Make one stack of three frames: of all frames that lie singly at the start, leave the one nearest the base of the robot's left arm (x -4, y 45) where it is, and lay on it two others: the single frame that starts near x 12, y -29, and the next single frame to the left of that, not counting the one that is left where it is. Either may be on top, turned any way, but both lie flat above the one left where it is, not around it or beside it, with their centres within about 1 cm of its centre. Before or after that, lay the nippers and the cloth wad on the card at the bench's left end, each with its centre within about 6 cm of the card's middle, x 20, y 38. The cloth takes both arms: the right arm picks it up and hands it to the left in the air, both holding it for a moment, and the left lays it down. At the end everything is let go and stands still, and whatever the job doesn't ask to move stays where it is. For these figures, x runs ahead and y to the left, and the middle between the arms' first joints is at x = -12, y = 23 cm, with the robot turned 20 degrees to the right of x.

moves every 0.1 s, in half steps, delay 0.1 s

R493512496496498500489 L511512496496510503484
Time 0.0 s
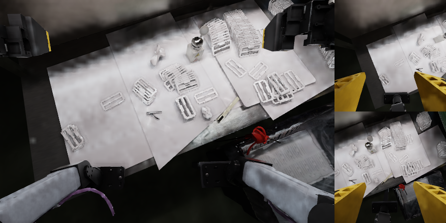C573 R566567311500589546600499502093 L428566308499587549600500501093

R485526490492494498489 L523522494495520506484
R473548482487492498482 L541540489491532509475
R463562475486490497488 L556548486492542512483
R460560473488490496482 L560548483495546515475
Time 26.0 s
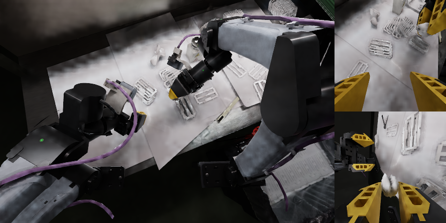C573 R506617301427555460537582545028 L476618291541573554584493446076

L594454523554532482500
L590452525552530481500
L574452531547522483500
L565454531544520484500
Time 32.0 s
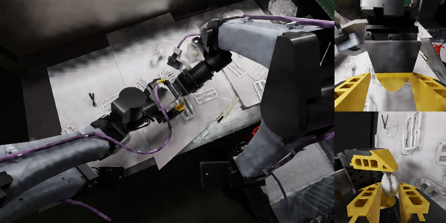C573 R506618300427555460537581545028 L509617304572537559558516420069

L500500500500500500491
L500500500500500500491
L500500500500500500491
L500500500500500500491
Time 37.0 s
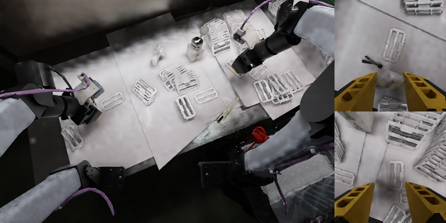C573 R570629339475594522574504567059 L436633296520594527575503434047

R518512518507504495500 L490538466474496507500
R516512513504504496500 L496536469477496506500
R512512508 L497532470479494505500
R505510503 L501524471483494503500
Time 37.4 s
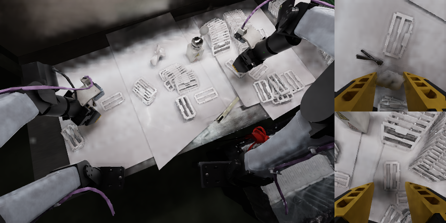C573 R572629341478594526575499566059 L433637295514597521576503435047

R500510500 L505524469481494502500
R499510497 L506528465479494501500
R497508496 L509532464477494502500
R497506496 L507530463477492502500
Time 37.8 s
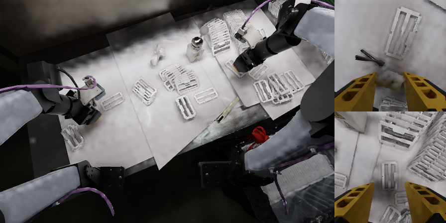C573 R573630341478594526575499566059 L433639296511597519576504436047

L507524463480492499500
L505516464483494498500
L507514463484496496500
L508514462484496496500
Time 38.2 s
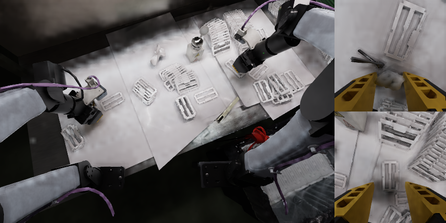C573 R573630341478594526575499566059 L433641296509598518577504437047

L508514462484496496500
L507514463484496496500
L508512466486498497500
L507510468487498495500
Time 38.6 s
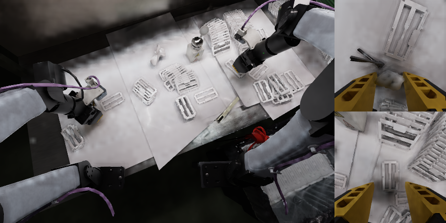C573 R573630341478594526575499566059 L433641295509598516578503438047

L505508476490500497500
L505504487494500499500
L503502495
hold
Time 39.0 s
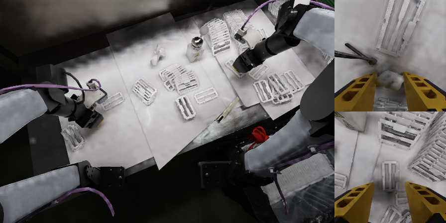C573 R573630341478594526575500566059 L434642292510599512579499438047

hold
hold
hold
L499500502500500500514
L499500502500500500514
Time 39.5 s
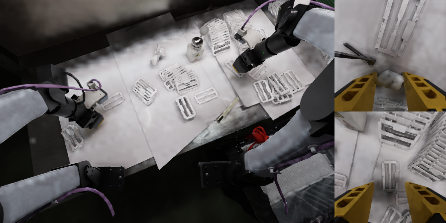C573 R573630341478594526575500566059 L434642291510599511579499438051

L499498502500500500509
hold
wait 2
R504510502 L499482502
R505520503 L498468504
